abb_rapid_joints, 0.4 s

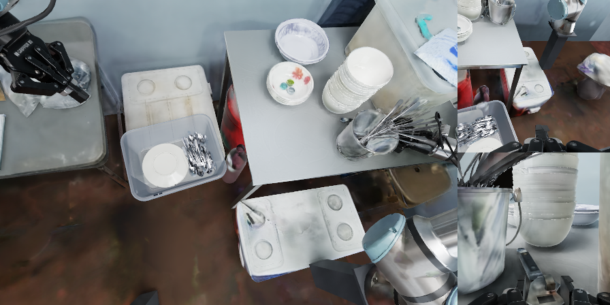R joints 23 -55 118 -96 -29 29, 482 -590 15, 65 72 -26, 74 -67 0, 44. L joints 79 -66 71 -73 -127 -78, 561 264 284, -41 -53 -74, -90 33 26, 0. Camera 259 88 701, 31 -18 -93, -22 -97 11
T_ROB_R: MoveAbsJ [23.2,-55.2,118.4,-95.9,-28.8,29.5], vmax, fine, tool0;
T_ROB_R: g_MoveTo 44.3;
T_ROB_L: MoveAbsJ [79.2,-65.5,71.0,-73.0,-127.0,-78.4], vmax, fine, tool0;
T_ROB_L: g_MoveTo 0.2;

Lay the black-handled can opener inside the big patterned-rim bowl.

T_ROB_R: MoveAbsJ [19.0,-55.9,119.1,-94.8,-29.9,28.1], vmax, fine, tool0;
T_ROB_R: g_MoveTo 4.0;
T_ROB_L: g_MoveTo 0.0;
